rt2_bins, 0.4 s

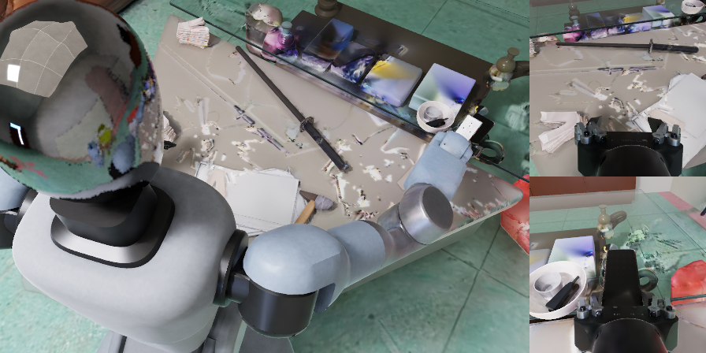R 759 -586 82, 70 -32 -63, -43 -90 -2, 67. L 457 238 170, 55 -38 -74, -57 -82 0, 80. Camera -194 -249 1163, 51 16 -84, 29 -96 0

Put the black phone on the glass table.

0 127 126 122 126 129 128 193 128 128 128 128 128 128 58
